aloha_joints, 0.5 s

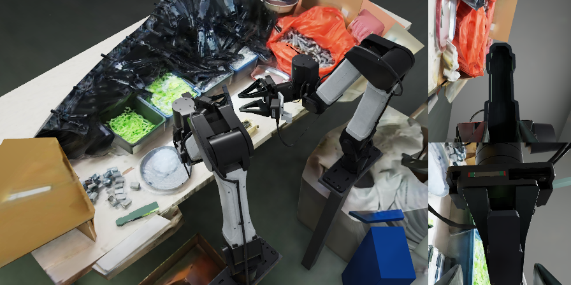R joints 0 88 17 62 -60 -84, 303 -85 147, 50 87 -8, 25 -5 97, 44. L joints -20 113 47 58 61 -96, 352 -59 141, 14 -99 -7, 23 -4 97, 18. Camera -243 588 1083, 43 -44 -79, -70 -71 1
[-0.356, 1.972, 0.820, 1.007, 1.073, -1.672, 0.19, -0.008, 1.530, 0.296, 1.074, -1.052, -1.466, 0.45]

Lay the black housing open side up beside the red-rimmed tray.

[-0.479, 1.940, 0.861, 0.739, 0.920, -1.130, 0.07, -0.144, 1.240, 0.316, 0.732, -1.142, -1.417, 0.45]
